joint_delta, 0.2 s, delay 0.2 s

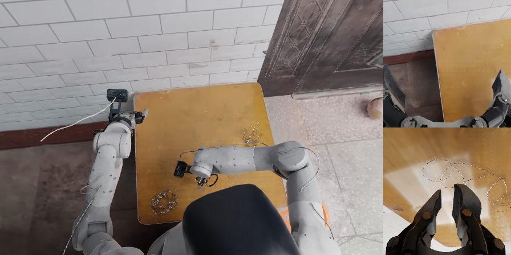R joints -12 -77 -25 -87 -4 13 66, 340 -6 44, -1 0 -100, 92 -40 -1, 14. L joints 62 -61 -78 -112 58 15 -76, 560 251 358, 81 -11 -58, -14 -99 0, 126. Camera 45 56 1300, 40 -3 -91, -10 -99 -2

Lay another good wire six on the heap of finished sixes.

R513546487470487482489501 L500500500500500500500501
